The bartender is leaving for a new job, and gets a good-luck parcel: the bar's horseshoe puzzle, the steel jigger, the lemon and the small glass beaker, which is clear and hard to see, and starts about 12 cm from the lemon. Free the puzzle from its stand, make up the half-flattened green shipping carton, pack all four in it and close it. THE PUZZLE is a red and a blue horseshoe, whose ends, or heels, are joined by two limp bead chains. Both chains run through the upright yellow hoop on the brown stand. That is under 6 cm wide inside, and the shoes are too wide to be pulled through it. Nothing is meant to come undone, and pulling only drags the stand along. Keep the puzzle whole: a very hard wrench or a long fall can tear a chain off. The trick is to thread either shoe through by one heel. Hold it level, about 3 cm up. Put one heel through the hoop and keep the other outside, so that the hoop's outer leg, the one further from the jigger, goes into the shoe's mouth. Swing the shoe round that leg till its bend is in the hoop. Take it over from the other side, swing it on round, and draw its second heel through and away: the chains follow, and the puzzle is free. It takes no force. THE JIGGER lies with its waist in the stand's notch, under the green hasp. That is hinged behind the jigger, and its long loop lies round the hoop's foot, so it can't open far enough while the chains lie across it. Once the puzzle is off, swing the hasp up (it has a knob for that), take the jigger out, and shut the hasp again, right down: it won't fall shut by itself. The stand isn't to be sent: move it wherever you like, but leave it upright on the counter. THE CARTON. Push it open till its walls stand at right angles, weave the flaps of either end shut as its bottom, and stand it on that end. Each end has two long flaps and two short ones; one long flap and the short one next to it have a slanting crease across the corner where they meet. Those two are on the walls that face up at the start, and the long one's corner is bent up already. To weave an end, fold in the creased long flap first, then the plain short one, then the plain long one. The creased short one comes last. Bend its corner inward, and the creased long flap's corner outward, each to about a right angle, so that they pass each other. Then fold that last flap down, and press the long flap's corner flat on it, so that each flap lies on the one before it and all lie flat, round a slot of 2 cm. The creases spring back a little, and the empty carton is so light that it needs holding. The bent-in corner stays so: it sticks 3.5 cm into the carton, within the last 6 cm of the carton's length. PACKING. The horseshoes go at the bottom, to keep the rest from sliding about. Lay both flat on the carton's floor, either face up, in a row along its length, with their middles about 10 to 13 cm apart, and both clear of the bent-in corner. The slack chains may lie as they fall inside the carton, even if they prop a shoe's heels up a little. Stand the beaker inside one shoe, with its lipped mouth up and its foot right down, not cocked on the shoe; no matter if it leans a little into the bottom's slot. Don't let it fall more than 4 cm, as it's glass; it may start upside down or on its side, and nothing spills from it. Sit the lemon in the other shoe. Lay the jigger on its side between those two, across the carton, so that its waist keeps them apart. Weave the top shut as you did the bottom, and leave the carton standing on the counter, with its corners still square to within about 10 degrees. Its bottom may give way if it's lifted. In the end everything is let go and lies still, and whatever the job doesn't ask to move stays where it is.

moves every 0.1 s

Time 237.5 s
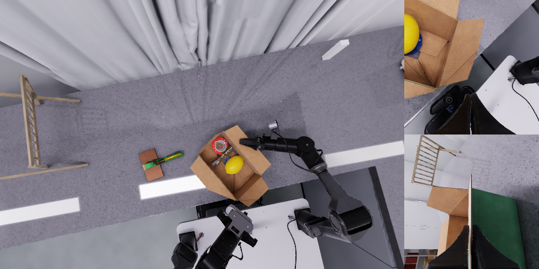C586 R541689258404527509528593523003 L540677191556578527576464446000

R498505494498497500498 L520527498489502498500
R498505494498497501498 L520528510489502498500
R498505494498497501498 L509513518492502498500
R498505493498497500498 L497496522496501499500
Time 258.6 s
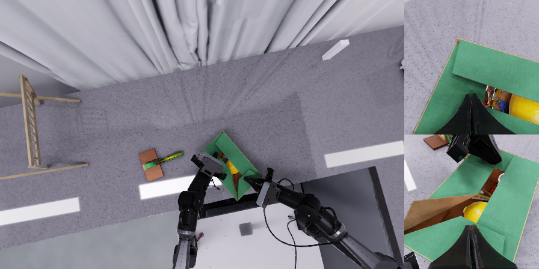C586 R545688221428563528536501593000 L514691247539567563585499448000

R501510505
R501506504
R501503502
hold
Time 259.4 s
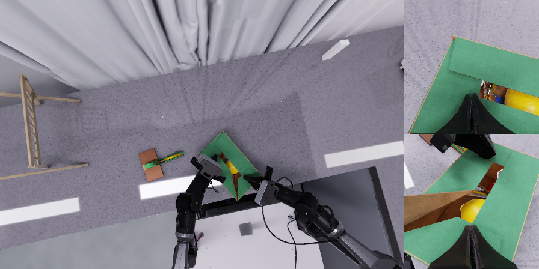C586 R545689222429564528537500593000 L514690243543567561583498444000

L500479471502510498500
L502483468503511498500
L504487462503512497500
L505488455503515497500
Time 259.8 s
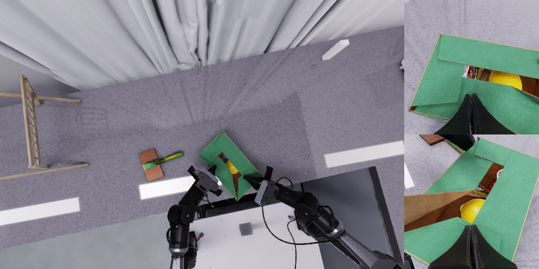C586 R545689222429564528537500593000 L512685233550564558576499435000

L508492453503516496500
L511497452502516495500
L513501453501516495500
L525506461501516494500
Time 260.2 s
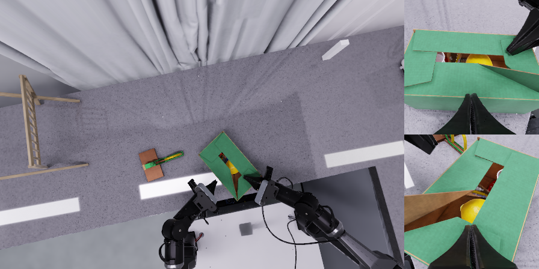C586 R545689222429564528537500593000 L514684219559561552566500425000

L535510469501517494500
L535510478501514494500
L538507485500512494500
L541504491500510494500
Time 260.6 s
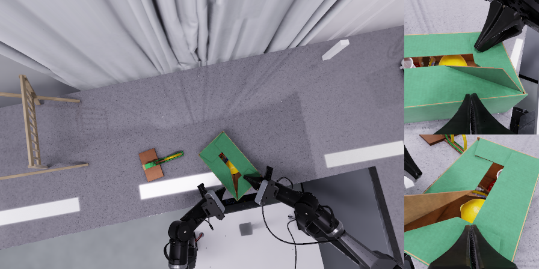C586 R545689222429564528537500593000 L523687213567558545555502416000

L542500497499507495500
L540500501498504495500
L537500504497502496500
L535498506496501496500
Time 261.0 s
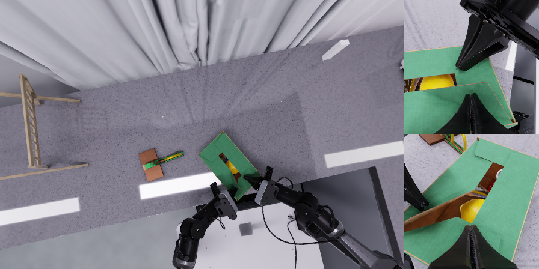C586 R545689222429564529537500593000 L535687213570557543551503414000

L528506503496501496500
L521516500496501497500
L513515498497502497500
L509511496497502498500
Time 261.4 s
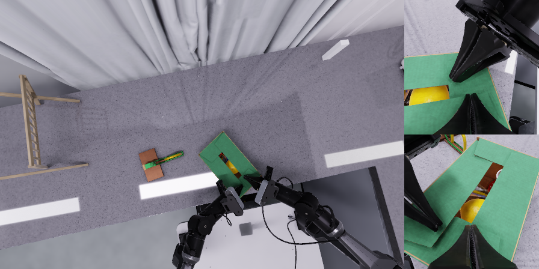C586 R545689222429564529537500593000 L539690215570556544552501415000

R506491497 L507506495497503498500
R513481494 L507505495497503498500
R521474494 L507505495497503498500
R524466493502499501500 L506505495496503498500
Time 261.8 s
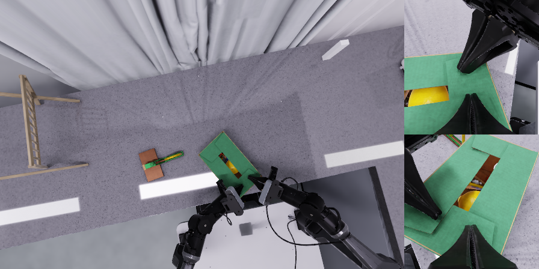C586 R550688221432568527537500593000 L540690215571556544552501415000

R527463501505499502514 L500496491497502499500
R530463508507499501514 L493488488498502499500
R524470508507498501509 L491486489
R524473509508498500516 L488481489499501500500
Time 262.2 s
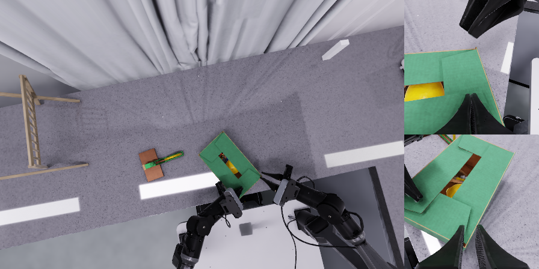C586 R561681225434569531537495593017 L538689213571557541551498414000

R526474512509498500516 L485477490500499500500
R526473513509498500508 L484476491
R526472514510497500517 L482477491501495500514
R527472514510497500516 L479479491501493500510
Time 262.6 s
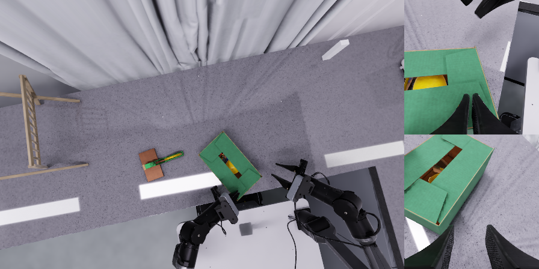C586 R572676231438569536537485592040 L534683209570557542553497415007

R525473513510497501508 L478481493500491500505
R525473514510497501516 L475484493500489501512
R525473514510497501516 L472487493499486501512
R523475514509497500508 L472489493499485501506
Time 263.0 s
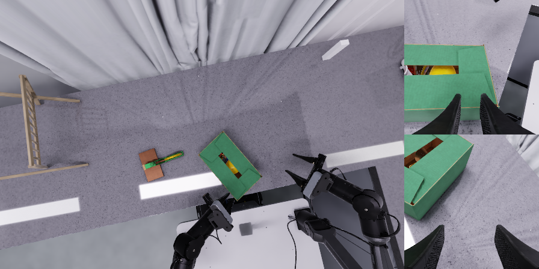C586 R584671237441568543535474590059 L526678207564558550562498422021

R511481507505496502500 L468490492498482502513
R499487501502497503500 L462491491497480502513
R492490498501497505500 L471493495498484502507
R490491497501497505500 L472494497499485502514
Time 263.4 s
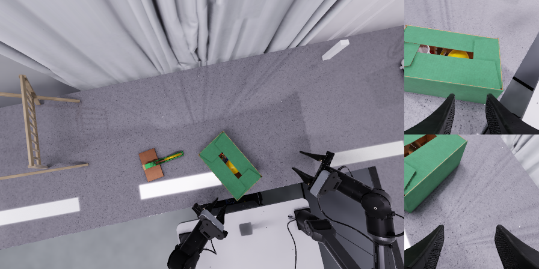C586 R588669239442568544534471589059 L517676202554561558575497433037

R490491497501497505500 L472494498499485502513
R490491497500498505500 L471492498500484502506
R492492498500498504500 L478493501501488501500
R494495498500499503500 L480493504501489501513
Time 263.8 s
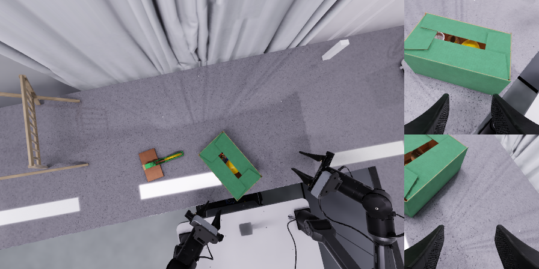C586 R586667239439566544534471590059 L511675199546564561582496443049

R496498498 L482492504502490502513
R498499499 L482491504502490502507
L482490506503490502500
L484490506503491501500
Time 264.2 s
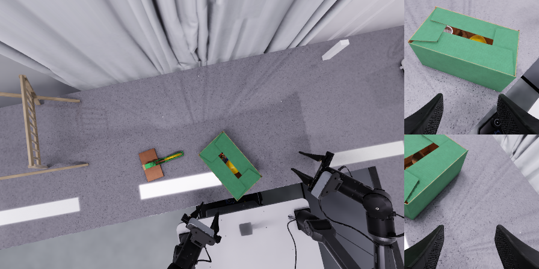C586 R586667239438565544534472590059 L507675198541566563586496449059

L484490507504492501500
L484490507504492502500
L485490507504492502500
L488490508504493502500
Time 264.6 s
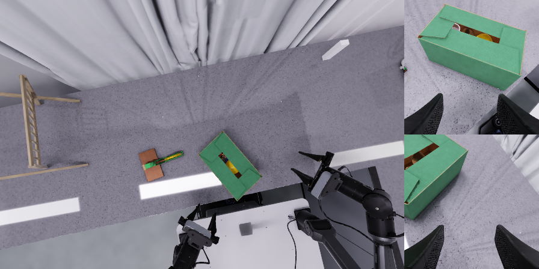C586 R586667239438565544534472590059 L504675197537567565588496454059

L490491509504495502500
L493491509504497501500
L494491509505497501500
L494491510505497501500
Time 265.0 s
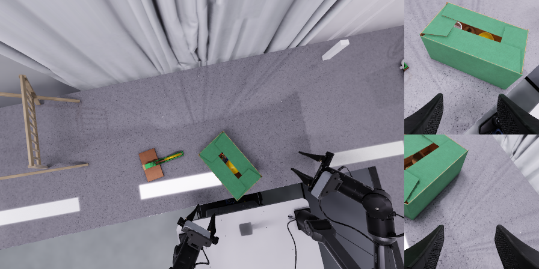C586 R586667239438565544534472590059 L504675197536567564589496454059

L494490510505497501500
L494491509505497501500
L495494508503498501500
L497498505
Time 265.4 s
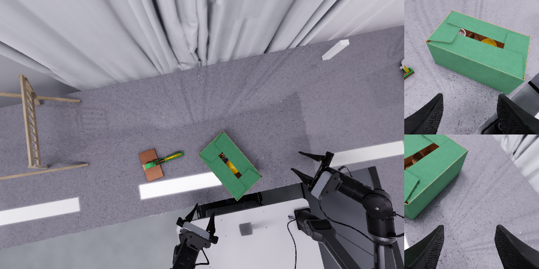C586 R586667239438565544534472590059 L503672198535565568590498456059

L498500503
hold
hold
hold
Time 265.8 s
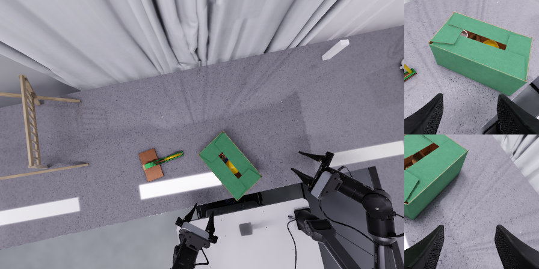C586 R586667239438565544534472590059 L502672199534564568590498457059

hold
hold
hold
hold
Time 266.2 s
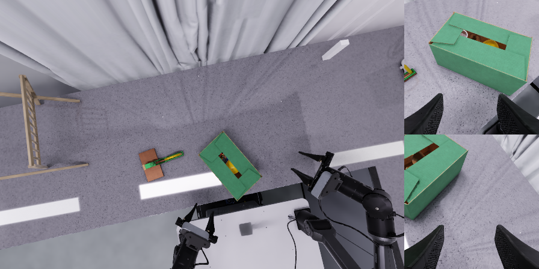C586 R586667239438565544534472590059 L502672199534564568590499456059

hold
hold
hold
hold
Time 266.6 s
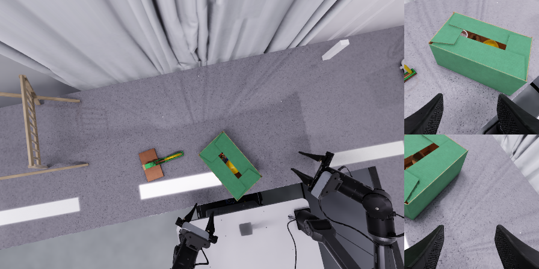C586 R586667239438565544534472590059 L502672199534564568590499456059

hold
hold
hold
hold
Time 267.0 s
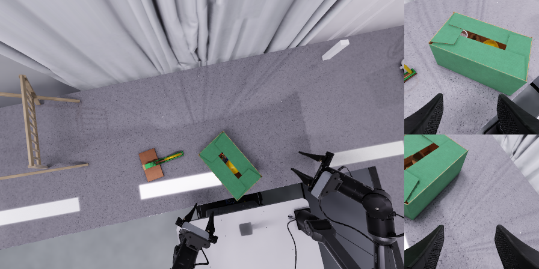C586 R586667239438565544534472590059 L502672199534564568590499456059

done
